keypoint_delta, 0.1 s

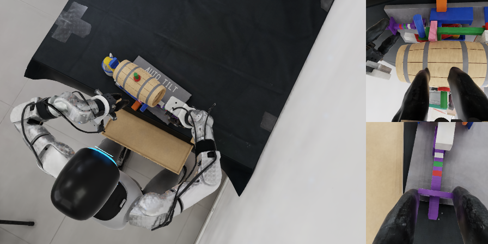R -31 1180 252, -55 78 29, 49 2 87, 34. L -189 1059 269, 54 75 39, -71 15 69, 21. Camera 1220, 0 98 19, 100 0 0

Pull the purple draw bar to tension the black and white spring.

R528498502527508529493506469 L500500500497501503503500497
